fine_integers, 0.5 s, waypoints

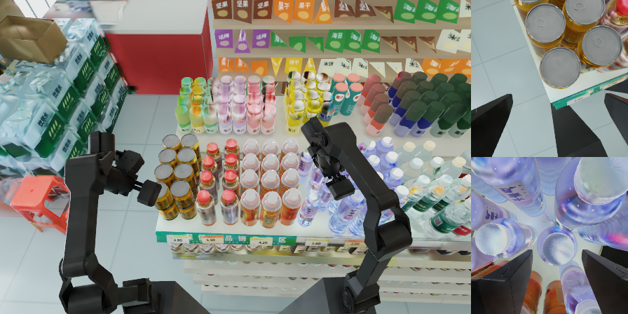R 326 -267 193, 8 -32 -94, -97 -26 0, 47. L 276 311 251, 32 -17 -93, -41 -91 2, 86. Camera -99 26 943, 57 1 -82, -2 -100 -2
32619,-26736,19327,23112,-17708,3871,4674,27627,31107,25125,29304,-6218,5427,8600

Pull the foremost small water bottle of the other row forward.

32809,-27340,17327,23078,-17580,3749,0,27577,31202,25219,29315,-6249,5384,8568
